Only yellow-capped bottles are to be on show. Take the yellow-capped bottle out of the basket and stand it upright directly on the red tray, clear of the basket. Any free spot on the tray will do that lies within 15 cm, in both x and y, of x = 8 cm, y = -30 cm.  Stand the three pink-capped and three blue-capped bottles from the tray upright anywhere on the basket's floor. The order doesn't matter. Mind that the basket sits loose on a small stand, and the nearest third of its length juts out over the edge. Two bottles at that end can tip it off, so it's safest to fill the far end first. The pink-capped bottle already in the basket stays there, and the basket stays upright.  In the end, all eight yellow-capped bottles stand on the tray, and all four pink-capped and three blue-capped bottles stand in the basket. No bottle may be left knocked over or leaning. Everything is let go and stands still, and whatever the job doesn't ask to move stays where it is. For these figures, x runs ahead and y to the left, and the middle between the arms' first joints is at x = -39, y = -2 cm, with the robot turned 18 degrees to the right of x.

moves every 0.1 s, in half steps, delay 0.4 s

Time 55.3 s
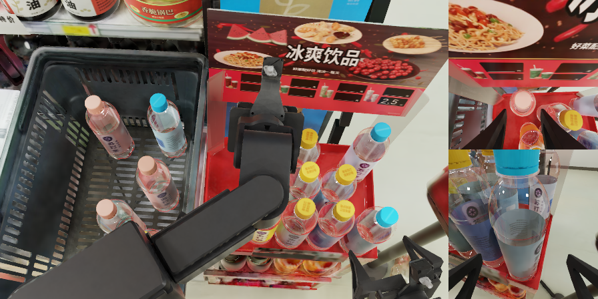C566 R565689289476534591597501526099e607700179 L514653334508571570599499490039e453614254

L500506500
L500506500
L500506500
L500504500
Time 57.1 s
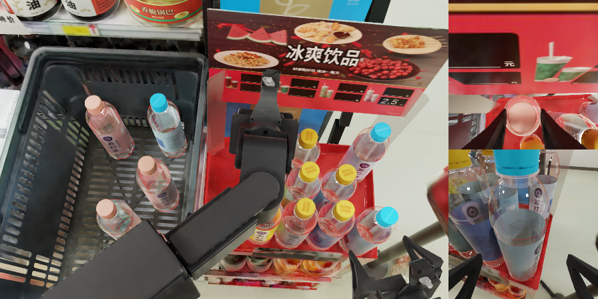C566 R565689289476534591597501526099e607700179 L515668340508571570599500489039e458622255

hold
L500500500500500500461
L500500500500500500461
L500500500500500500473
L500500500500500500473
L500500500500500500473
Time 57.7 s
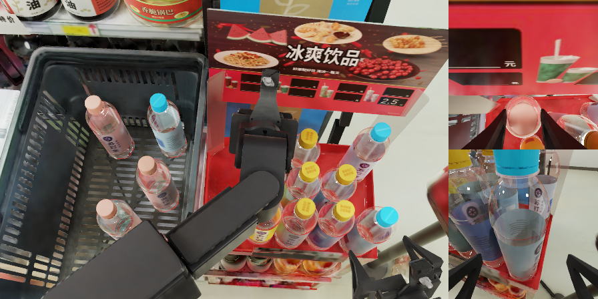C566 R565689289476534591597501526099e607700179 L515668340508571570599500489028e458623255

L494484492
L488470484
L484458475
L474448475
L477448486
L488450497509502498490
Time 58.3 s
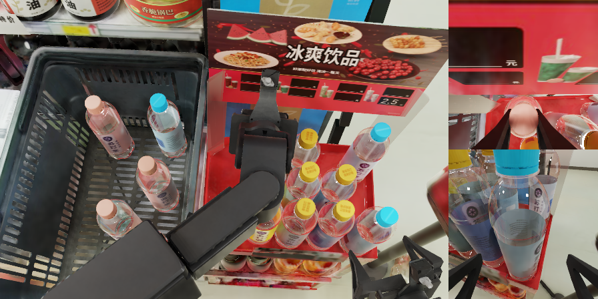C566 R565689289476534591597501526099e607700179 L515668338508572569599500489028e457622254

L498458501507502498490
L497464503505502497490
L494466507505500497490
L492464506507500498490
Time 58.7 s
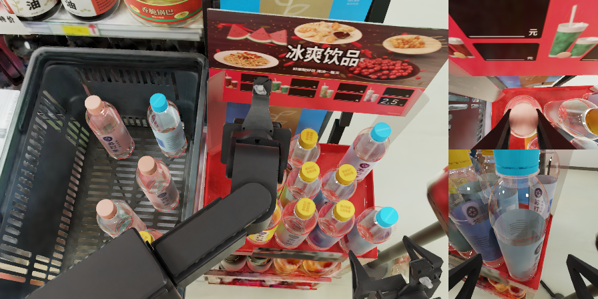C566 R565689289476534591597501526099e607700179 L511665334507573568599500489028e453621253

L492464508507500498490
L494468507
L497480503
L502494499
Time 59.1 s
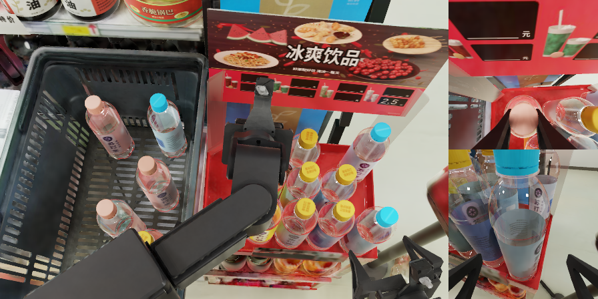C566 R565689289476534591597501526099e607700179 L512665334508573568599500488028e452620253

hold
hold
hold
hold
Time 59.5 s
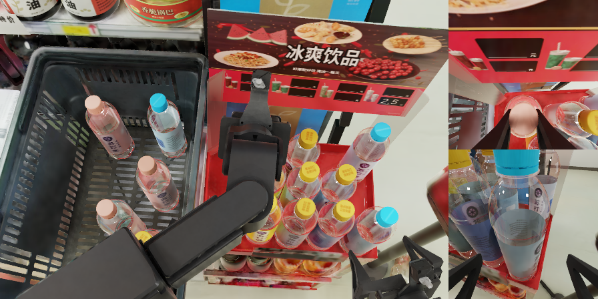C566 R565689289476534591597501526099e607700179 L511661335508571570599500488028e451619253

L498478499
L498454499
L499410504
L500380506
L500368506
L501376504
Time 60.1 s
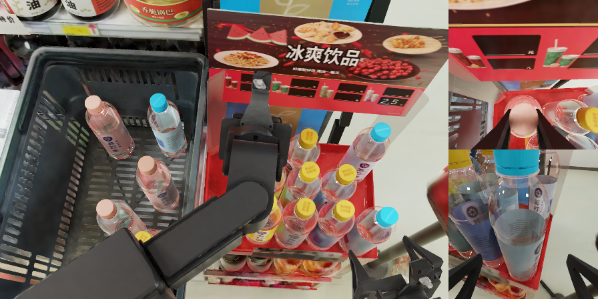C566 R565689289476534591597501526099e607700179 L511659334509573568599499488028e451616253

L501386504
L498386506
L498382508e514442493
L497380510e519442492
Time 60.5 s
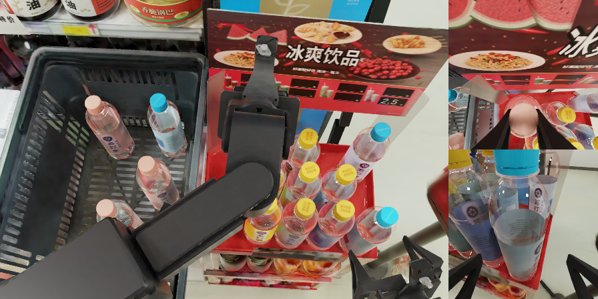C566 R565689289476534591597501526099e607700179 L511636334509572569599499488028e450603252

L488398505
L474416495
L452450487
L421476486501494498490
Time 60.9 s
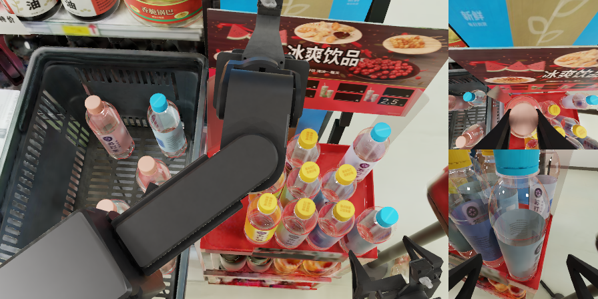C566 R565689289476534591597501526099e607700179 L510614334509572569599499487028e450591249

L410496481
L422502475
L437506473
L437510473
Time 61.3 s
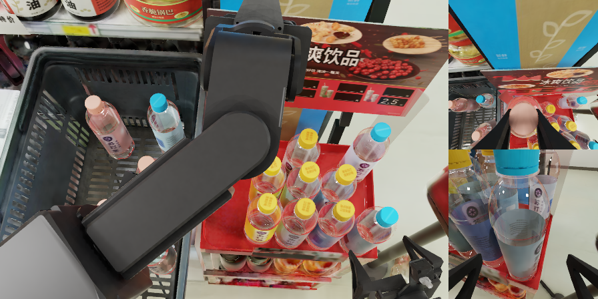C566 R565689289476534591597501526099e607700179 L503603331509571570599499488028e446585245

L430512474
L428510475
L427510477499498498490
L430510476
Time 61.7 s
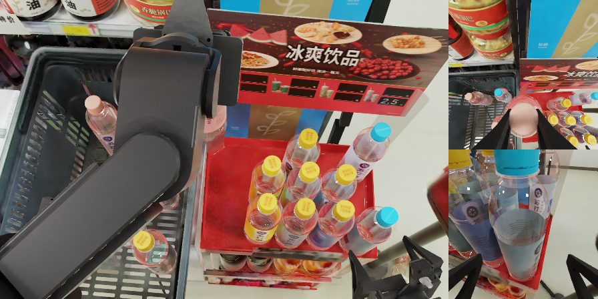C566 R565689289476534591597501526099e607700179 L488602326509570571599500488028e433586238

L430512476
L428510475
L428508475499498496490
L428508475
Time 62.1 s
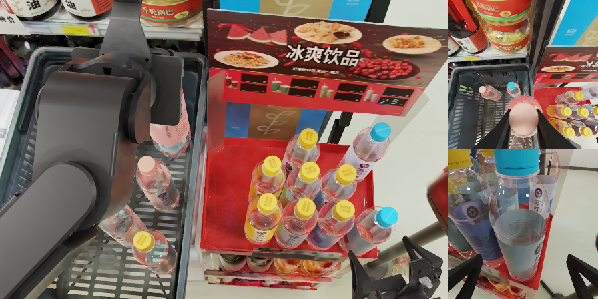C566 R565689289476534591597501526099e607700179 L474603321509570571599499488028e423588230

L427510477
L426510476
L427510477
L427508477
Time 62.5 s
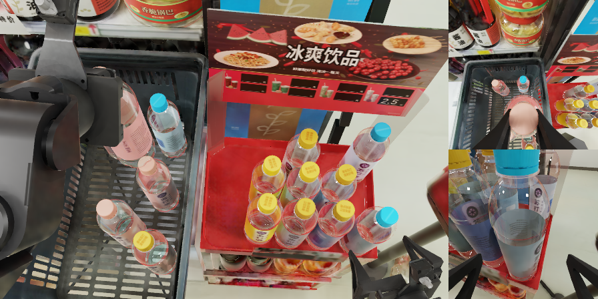C566 R565689289476534591597501526099e607700179 L460604316510570571599498488028e414591220

L426508476
L423510478
L423522480499496496490
L424534482499494496490
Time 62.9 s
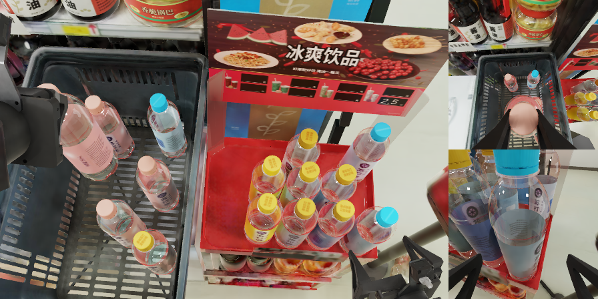C566 R565689289476534591597501526099e607700179 L447604311510570571599499487028e408594211

L443560489497494495490
L462574494497496497490
L486584498
L498586499
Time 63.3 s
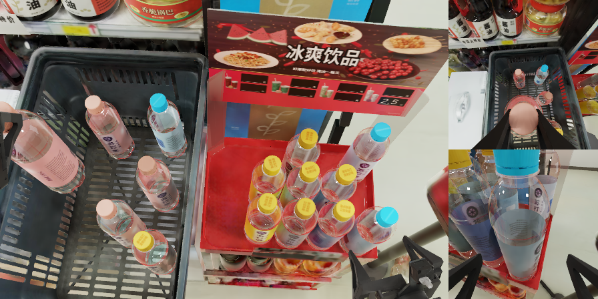C566 R565689289476534591597501526099e607700179 L434607306511569571599499487028e403597202

L504586499
L502588499
L499588498
L497588497
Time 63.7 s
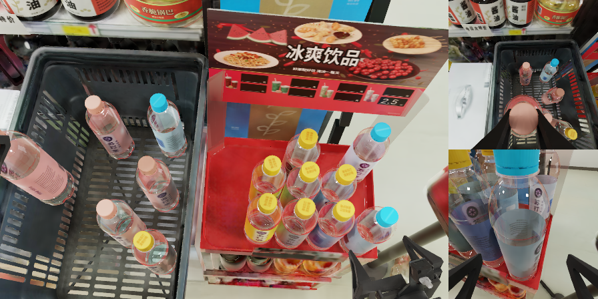C566 R565689289476534591597501526099e607700179 L430620305511569572599496488028e400602198

L497586497e498542499
L499586498e498542499
L501584498
L502578501
